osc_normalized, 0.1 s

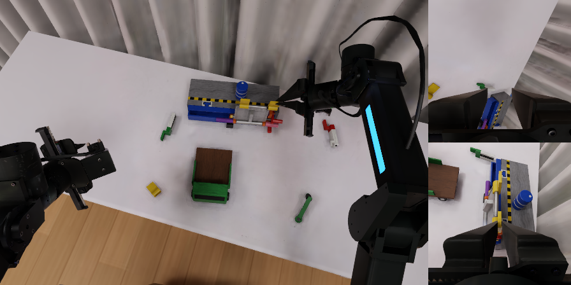R 535 -81 163, 11 73 -67, 96 11 27, 4. L 302 316 200, 70 6 -71, 64 38 67, 32. Camera 149 6 763, 38 7 -92, 20 -98 0

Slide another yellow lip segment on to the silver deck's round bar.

[-0.003, 0.008, -0.001, -0.008, 0.011, -0.011, 1.00, 0.000, 0.000, 0.000, 0.000, 0.000, 0.000, 0.22]
